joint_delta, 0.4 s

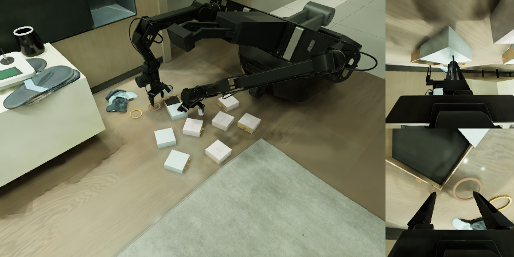R joints -3 105 -65 -23 3 -108, 302 -348 33, -1 0 -100, 96 29 -1, 84. L joints -52 157 -133 -30 18 -124, 268 -190 51, 33 -55 -77, 85 53 -1, 0. Camera 862 617 948, -45 -52 -73, -76 65 0

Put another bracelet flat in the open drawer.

R500513494496499499501
